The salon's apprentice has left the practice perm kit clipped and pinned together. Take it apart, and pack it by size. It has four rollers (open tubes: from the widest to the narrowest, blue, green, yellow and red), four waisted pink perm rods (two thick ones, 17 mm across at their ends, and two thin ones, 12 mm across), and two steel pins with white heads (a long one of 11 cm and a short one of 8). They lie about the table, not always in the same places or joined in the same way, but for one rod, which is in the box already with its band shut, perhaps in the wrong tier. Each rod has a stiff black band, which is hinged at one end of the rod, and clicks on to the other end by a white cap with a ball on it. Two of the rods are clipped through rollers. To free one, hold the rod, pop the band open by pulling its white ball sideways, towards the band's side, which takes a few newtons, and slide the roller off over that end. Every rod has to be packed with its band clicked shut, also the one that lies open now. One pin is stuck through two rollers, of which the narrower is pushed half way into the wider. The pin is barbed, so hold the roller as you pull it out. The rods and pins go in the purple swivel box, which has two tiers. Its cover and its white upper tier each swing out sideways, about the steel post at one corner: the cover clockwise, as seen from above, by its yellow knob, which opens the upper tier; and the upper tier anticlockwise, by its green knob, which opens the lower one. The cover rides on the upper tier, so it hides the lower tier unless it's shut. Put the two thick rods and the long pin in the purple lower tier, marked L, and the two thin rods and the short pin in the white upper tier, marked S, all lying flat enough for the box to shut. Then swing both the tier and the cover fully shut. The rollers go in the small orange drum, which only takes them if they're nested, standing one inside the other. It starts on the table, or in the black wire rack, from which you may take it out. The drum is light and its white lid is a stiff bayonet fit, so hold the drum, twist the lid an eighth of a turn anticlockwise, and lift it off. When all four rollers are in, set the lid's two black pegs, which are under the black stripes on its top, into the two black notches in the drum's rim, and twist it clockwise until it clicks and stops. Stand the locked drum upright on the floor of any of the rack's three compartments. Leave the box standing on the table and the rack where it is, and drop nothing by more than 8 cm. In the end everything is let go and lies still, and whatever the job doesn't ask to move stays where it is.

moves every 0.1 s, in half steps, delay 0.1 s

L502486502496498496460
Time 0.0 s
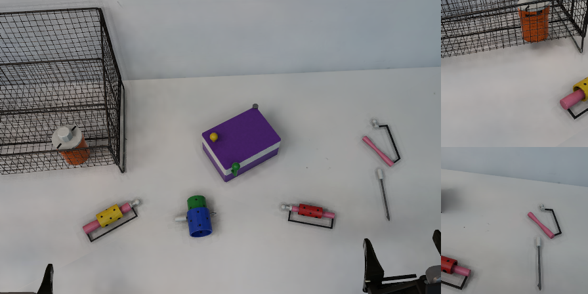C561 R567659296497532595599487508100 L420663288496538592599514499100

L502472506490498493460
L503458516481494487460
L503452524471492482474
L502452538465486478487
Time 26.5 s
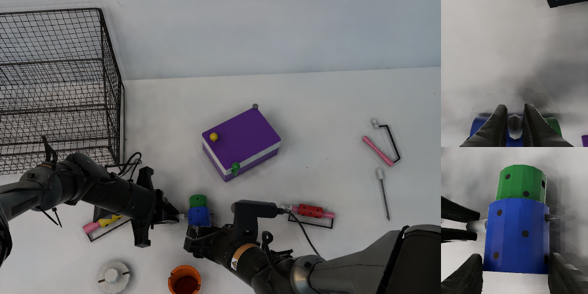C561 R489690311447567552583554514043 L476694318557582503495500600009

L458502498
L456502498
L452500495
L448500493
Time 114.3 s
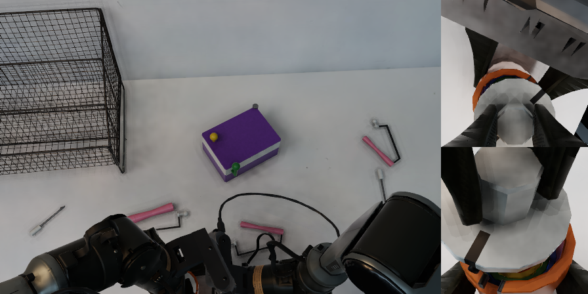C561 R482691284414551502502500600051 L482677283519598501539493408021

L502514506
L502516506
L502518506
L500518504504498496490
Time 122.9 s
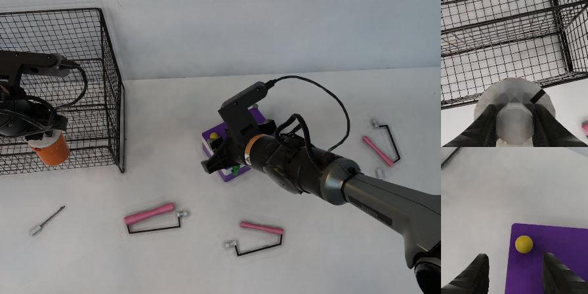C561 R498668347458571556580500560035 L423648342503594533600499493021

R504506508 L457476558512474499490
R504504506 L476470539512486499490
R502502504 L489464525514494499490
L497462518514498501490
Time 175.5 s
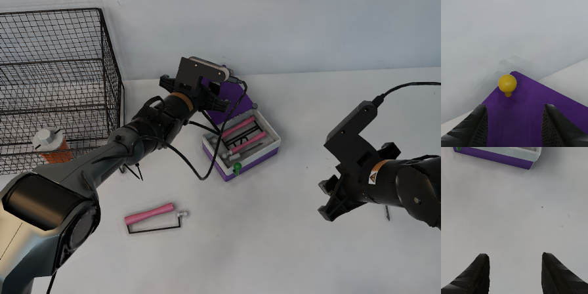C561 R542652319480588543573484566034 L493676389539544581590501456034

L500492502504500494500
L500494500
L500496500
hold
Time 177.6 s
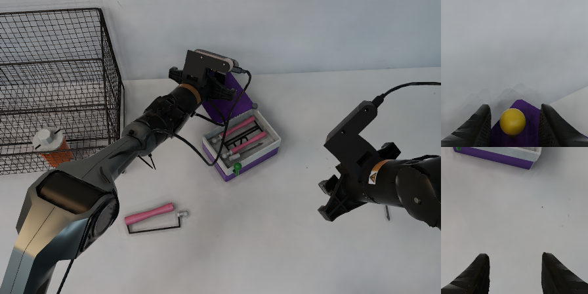C561 R542652319480588543573484566034 L498681399541540582590499456027

L498502502498498502492
L500502502498498502492
L500500500500500500492
L502502498500500500493
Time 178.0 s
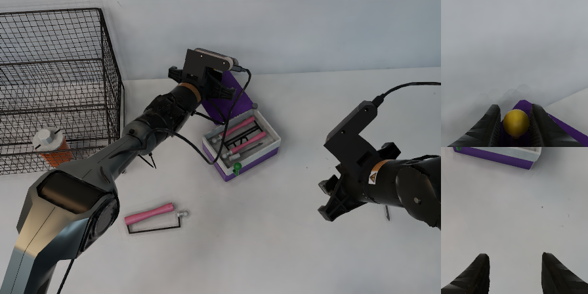C561 R542652319480588543573484566034 L498681400540541582590499456016

L500502500500500500494
L500500498500500500495
L500500498500500500495
L500502500500500500506
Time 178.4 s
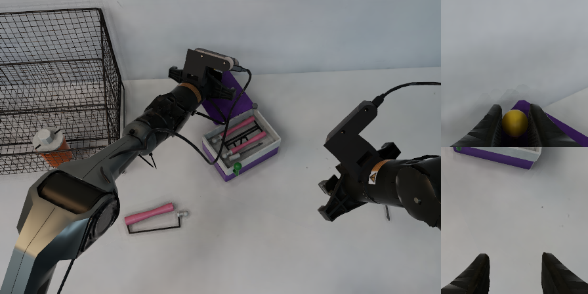C561 R542652319480588543573484566034 L498681400540541582590499457016

hold
hold
hold
L487502483
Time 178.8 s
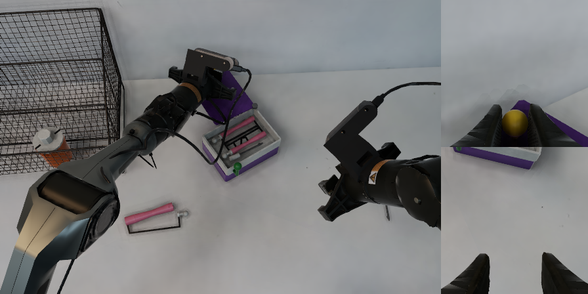C561 R542652319480588543573484566034 L498681400540541582590499457016

L472504466
L461504446500498500500
L459504436
L464506426
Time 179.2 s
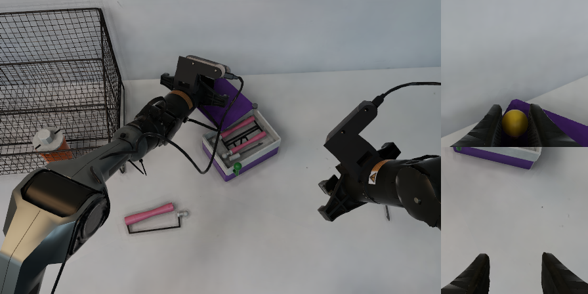C561 R542652319480588543573484566034 L492681393539541582590499457016

L470506420
L480506417500502500500
L489506415500504500500
L501506414500508500500
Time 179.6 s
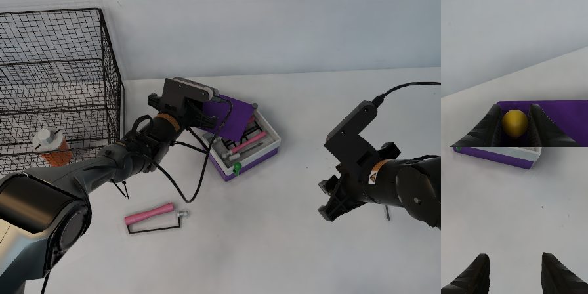C561 R542652319480588543573484566034 L488681379540541582590499456016

L509506414498508500500
L520504417498510500500
L526504419498512500500
L530504431498512502500
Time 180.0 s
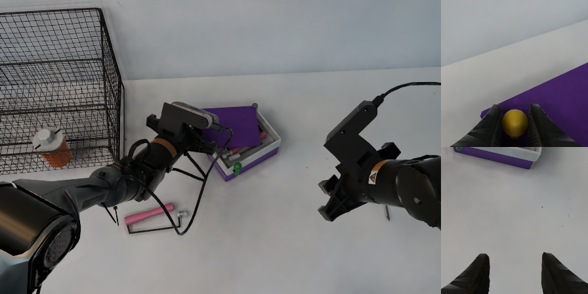C561 R542652319480588543573484566034 L490681366545541580587499451016

L529504441498510502500
L524504457500508502500
L522504465500508500500
L517504473498506500500
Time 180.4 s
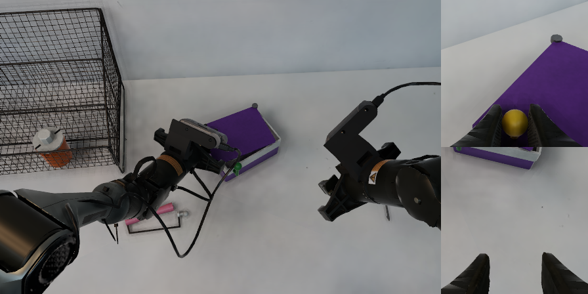C561 R542652319480588543573484566034 L495681358549541577585499447016

L517504475498506500500
L513504481
L507504484
L505502488
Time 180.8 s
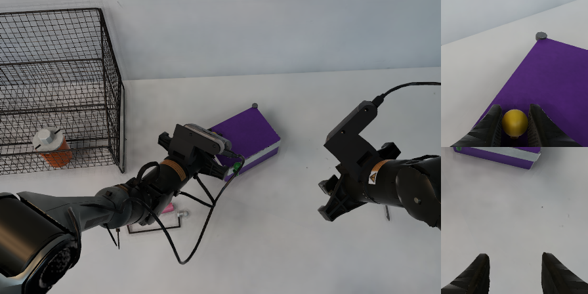C561 R542652319480588543573484566034 L496681357550541576584499446016

L503502490
L503504490
L503504490
L502502492
L500502494
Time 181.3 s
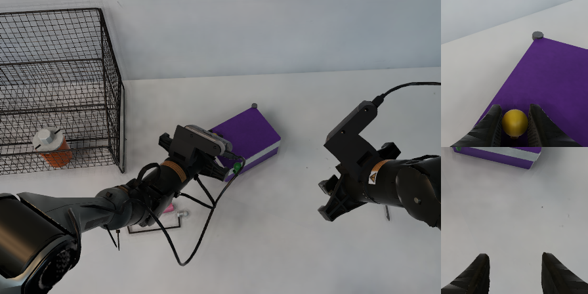C561 R542652319480588543573484566034 L497681356550541576584499445016

L500502496
hold
hold
hold
R485506513500502502500 L500502500500500500517
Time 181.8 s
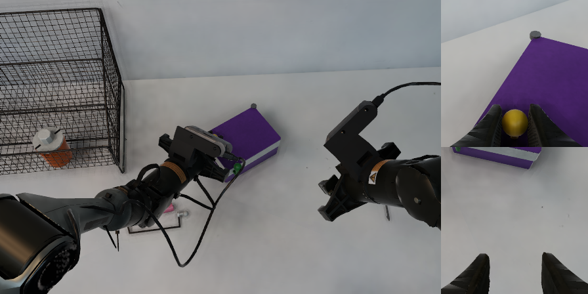C561 R542652319480588543573484566034 L497681355551541576583499445016

R471512524502504504500 L500502500500500500517
R440524545503508510500 L496478492500500500510
R413528561507510516500 L491450485
R388536564507510520500 L481438479502500502500
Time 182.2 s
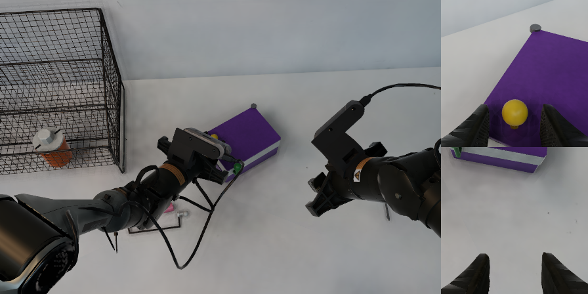C561 R536658324479588542576487564034 L495679353550543575584499445032

R377538559507510524500 L473438477502500504500
R381536544507506524500 L459462480501498512527
R392530532505506522500 L449482483501496520527
R417518520505502518500 L421502480496494536514
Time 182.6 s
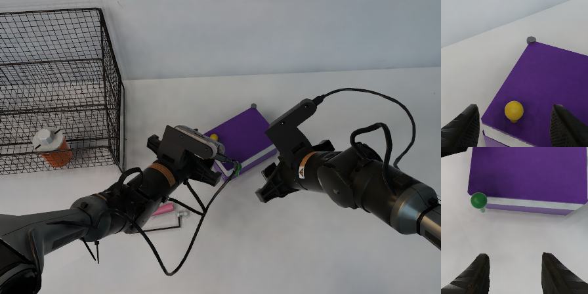C561 R518667331472585544580495560034 L491672348548546575583503444057

R435510515503502514500 L395512474492494546500
R459500510503500510500 L370528453481498557500
R475492509504500506500 L357542434473504565500
R486488507506500504500 L370554413460520566500
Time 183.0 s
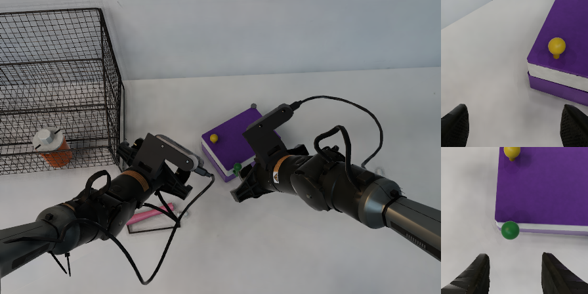C561 R511670332468584544580499559034 L472676340532564570580522443059

R488488505 L389558406453528560500
R488488505 L428542430464524538500
R490490503 L464536432461542524500
R492490504 L484534429453554514500
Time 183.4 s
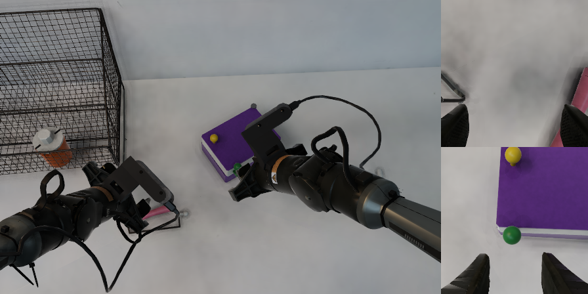C561 R511669332468583545581499559034 L457684326520586547563526426059

R494492504 L511522439454566500500
R496494502 L532510458461570488500
R498496502 L537504482473556483500
L536500500483542481500
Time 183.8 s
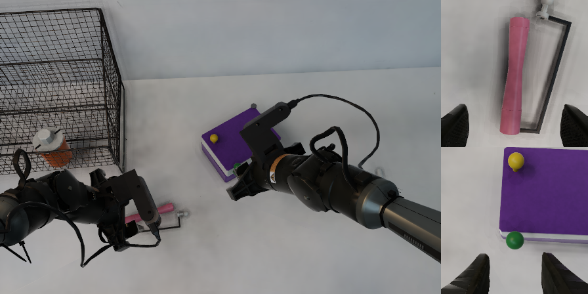C561 R510668332467583546580499559034 L460687317534593516532505405059

L522498505491524485500
L512498507496512492500
L506498508
L504500508
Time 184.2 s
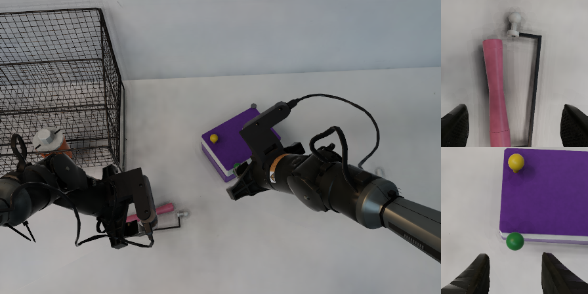C561 R510668332467582546580499559034 L462687316540591509522499403059

L501500510
L501500510
L502498508
L502498504
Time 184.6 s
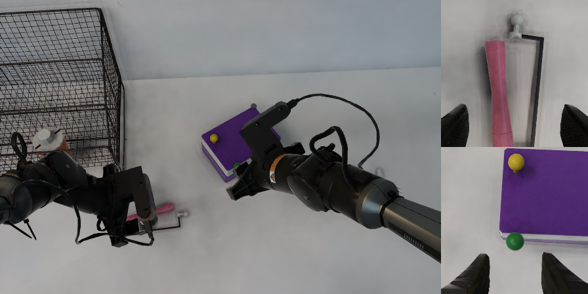C561 R510668332467582546580499559034 L463687317540591508522499403059

hold
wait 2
R496514506
R491528514
R487542519
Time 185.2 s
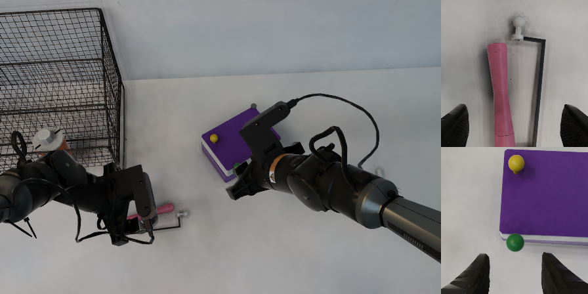C561 R509669333467582546580499559034 L463687317541591508522499403059

R485550521
R485548521
R487546521
R491530514
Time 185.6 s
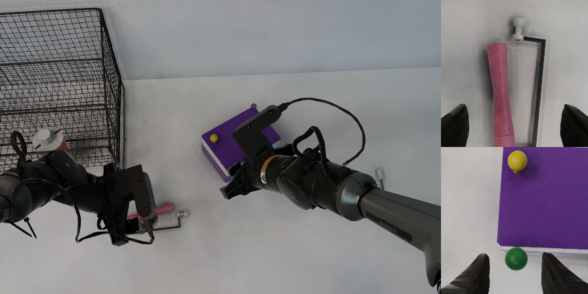C561 R507677337467582546580499559034 L463687317541591508522499403059

R496518506
R500508502498500500495
R500506502498500500495
R500506500498498498492
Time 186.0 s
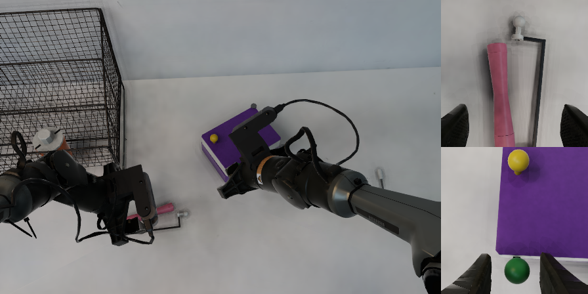C561 R506678337466582546580499560030 L463687317541591508522499403059

R502508498498500498492
R502506498498500498492
R502504498498500498492
R502504498498500500492
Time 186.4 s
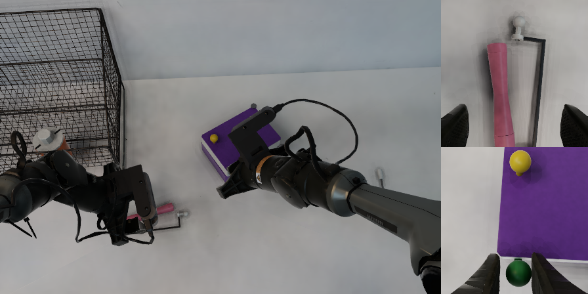C561 R506679338467582546580499560018 L463687317541591508522499403059

R502504498498500500492
R502504498498500498494
R502502498498500500495
R502502498498502500495
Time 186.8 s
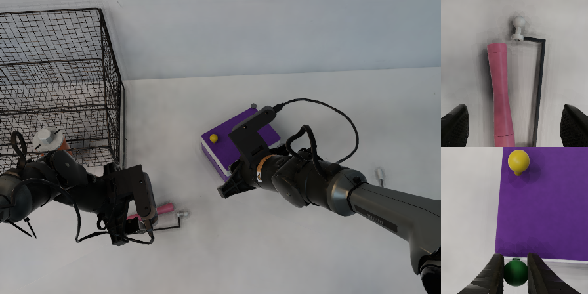C561 R506679338467582546580499560016 L463687317541591508522499403059

R502502498500500498506
hold
hold
hold
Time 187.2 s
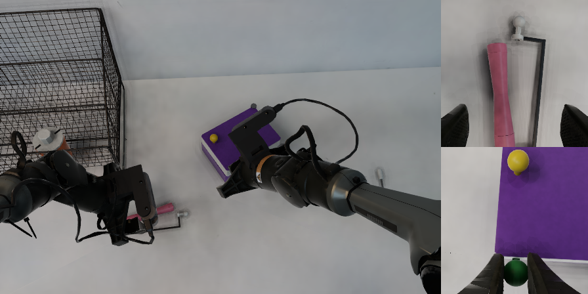C561 R506679338467582546580499560016 L463687317541591508522499403059

hold
hold
R520502495498504500500
R540504494498508500500
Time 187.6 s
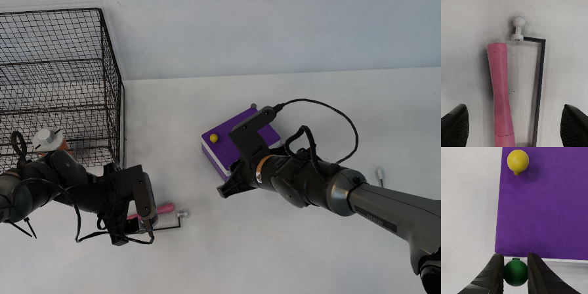C561 R506679338467582546580499560016 L463687317541591508522499403059

R563504491498512500500
R581504492500516500500
R588504501500520500500
R590504507500522500500
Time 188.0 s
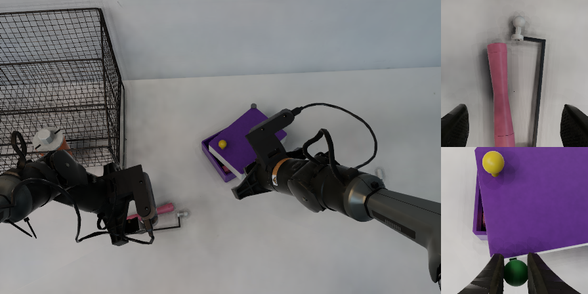C561 R516679337471583548585499553016 L463687317541591508522499403059

R589504515500524500500
R589504523500526500500
R586502533502526500500
R582502538502524500500
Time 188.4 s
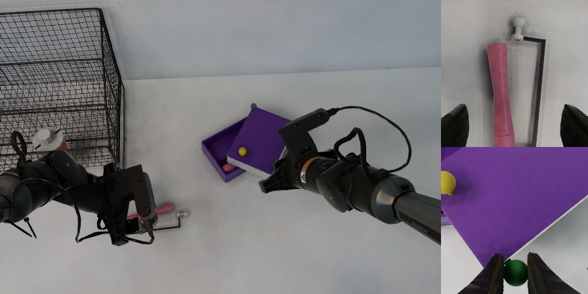C561 R530679340478583551591499541016 L463687317541591508522499403059

R576502544502524500500
R570502548502522500500
R565502556502520500500
R561502561500520500500
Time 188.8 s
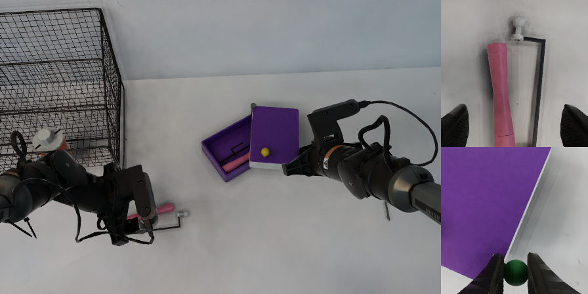C561 R542678347485583554596499528016 L463687317541591508522499403059

R555502565500518500500
R548500569500516500500
R538500572500512500500
R534500574500510500500
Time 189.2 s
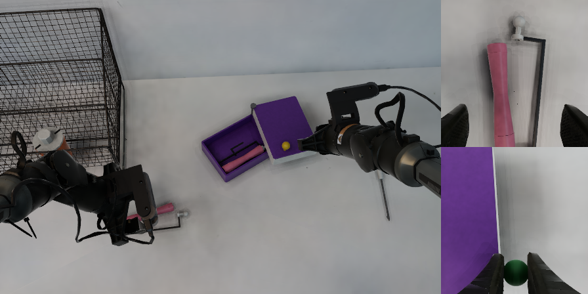C561 R550678359491583555598499518016 L463687317541591508522499403059

R525500565500506500500
R517500557502504500500
R510502535
R505502516
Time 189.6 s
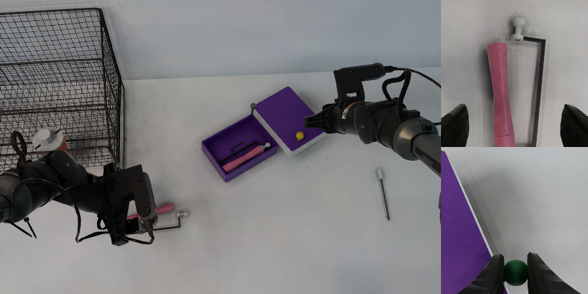C561 R554678368493583556599499515016 L463687317541591508522499403059

R502502508
R502502504
R502502504
R502502504
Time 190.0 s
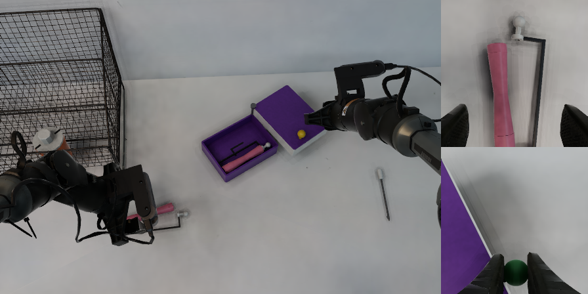C561 R554678368493583556599499515016 L463687317541591508522499403059

R502502504
hold
hold
hold
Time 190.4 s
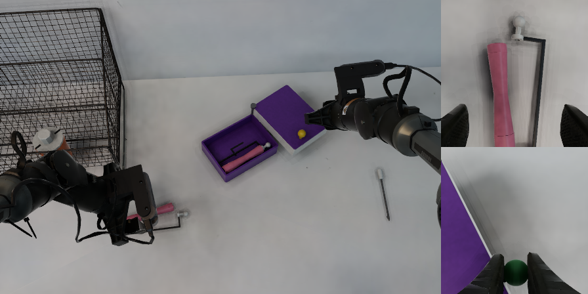C561 R554678369493583556599499515016 L463687317541591508522499403059

R500502502500500500517 L506518500
R500502500500500500517 L514536503
R500480496500502500509 L516548505
R500454492 L518552505
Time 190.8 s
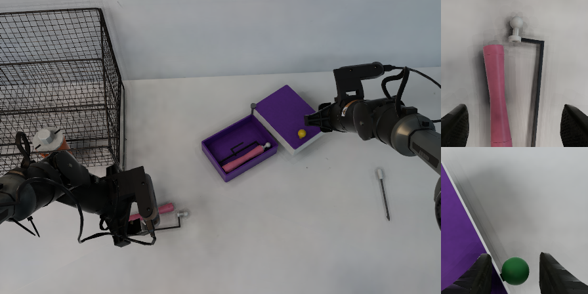C561 R554680369493583555599499515032 L464691318541591507522498403059

R501442488 L514546501
R501434488 L512538499
R498448494 L506524498
R498462498 L502514498
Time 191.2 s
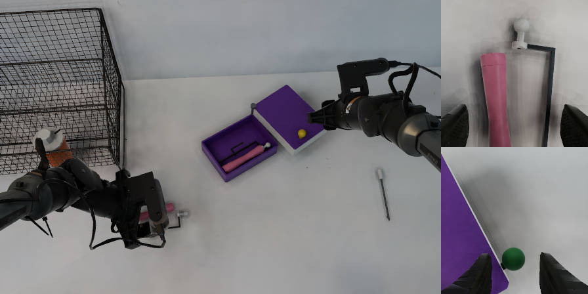C561 R555674367493584554599498515032 L467696319541591508523499403059

R498474502 L498510498500498502492
R498476502 L498508496500500502492
R496476502 L498508496500500502485
R498478502 L498506496500500502485
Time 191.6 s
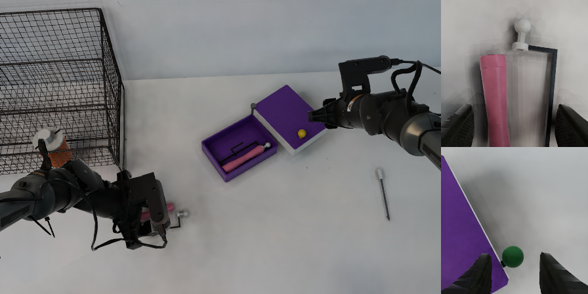C561 R555674366494584554599498515032 L467697319541591508523498403049

R498480504 L498506496500500502485
R496488502 L498504498500500502485
R498494500 L500502498500500500485
L500502498500500500485
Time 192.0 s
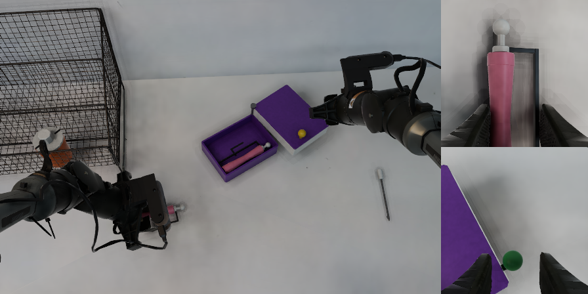C561 R555671367493583556599498514032 L466697318541591509523499403030

L500502498500500500492
L500502498500500500492
L500502498500500500492
hold
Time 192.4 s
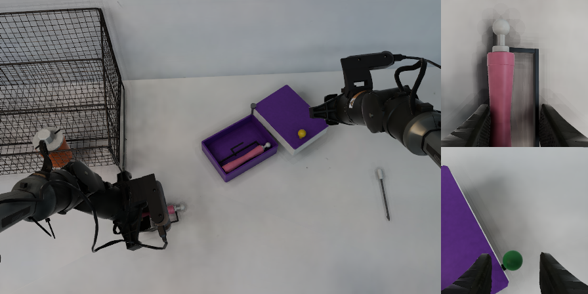C561 R555671367493583556599498514032 L466697318541591509523499403030

hold
hold
R516496493496502500493 L500478498
R531492486490504497493 L500456498
R562514463472510495500 L502438502
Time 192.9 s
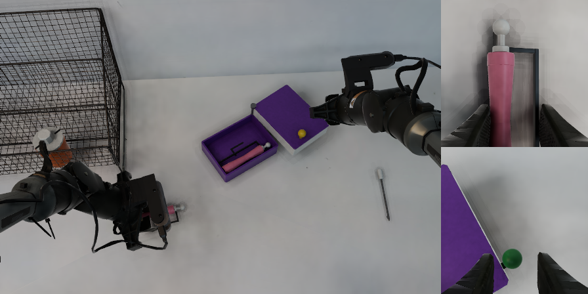C561 R556670366494584554599499513026 L466696318540591509524499403030

R585538444454514492500 L505424510
R596558421440516493500 L520436533500498498490
R597574407432514496500 L529452550502496498490
R581572406434512498500 L550464577502492498490
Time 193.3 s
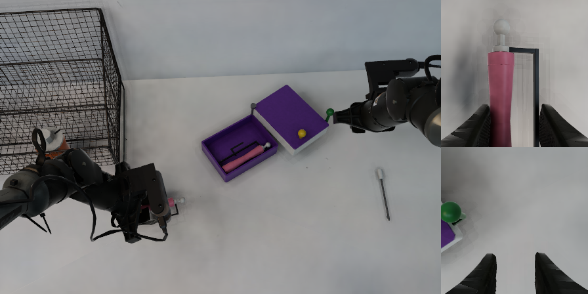C561 R570676356501595530600498504026 L468688322540591509524499403030

R565562411440510501500 L567472596500490498490
R542546432454506502500 L586476613498486500490
R529534447466504504500 L598476619498482500490
R516522469480500503500 L602480612498478500490
